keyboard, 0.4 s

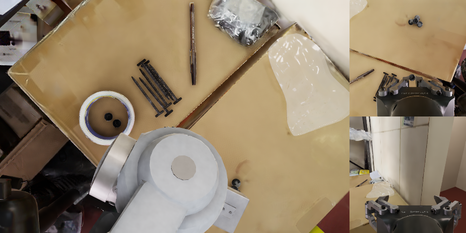R 491 540 -181, -24 28 93, 97 -1 25, 102. L 27 612 -80, 5 100 -2, -45 1 -89, 15. Camera 720, 7 100 -4, 100 -7 0

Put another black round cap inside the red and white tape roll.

L> a39 f10 w22 i1 e6 j1 x15
